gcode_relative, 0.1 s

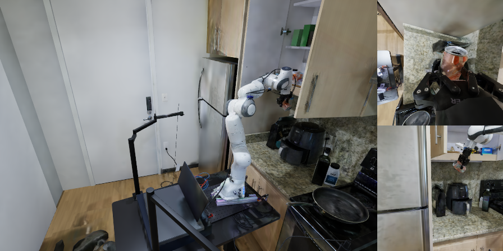R 550 171 522, 40 21 -89, 92 -9 39, 63. Camera -820 -911 1013, 38 83 -41, 91 -41 0

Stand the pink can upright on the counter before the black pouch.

G91 G1 X-1.6 Y3.8 Z-11.0 A1.6 B0.7 C0.3 S22.5
